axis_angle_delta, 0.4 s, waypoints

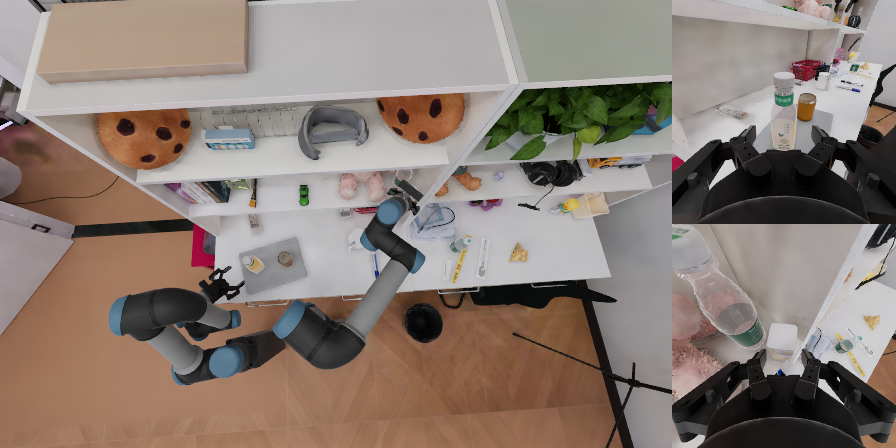R 513 -576 407, 40 -47 -78, -77 -64 0, 56. L 346 191 159, 56 -72 -40, -79 -61 0, 85. Camera 123 -230 1553, 27 -4 -96, -14 -99 0

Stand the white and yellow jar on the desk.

right position: 1.1 -1.1 -2.2; rotation: -0.08 0.52 0.85 0.1; gripper: 5.2
left gripper: 8.5
